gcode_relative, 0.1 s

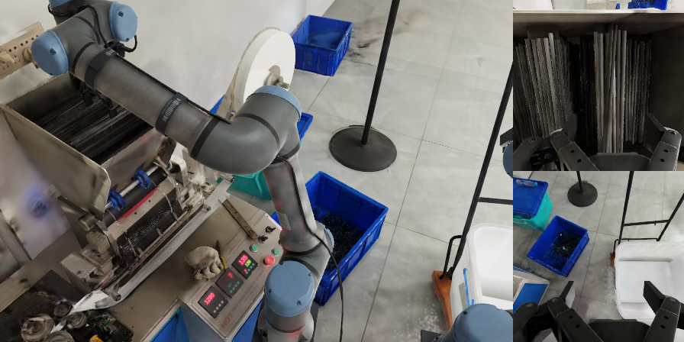R 373 -278 521, 49 1 -87, 2 -100 0, 88. L 240 776 552, 0 0 -100, -34 -94 0, 88. Camera -536 168 1212, 69 17 -70, 24 -97 0

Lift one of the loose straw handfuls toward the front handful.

T2 G91 G1 X-0.1 Y-0.4 Z-2.4 A-0.1 B0.3 C0.0 S74.6
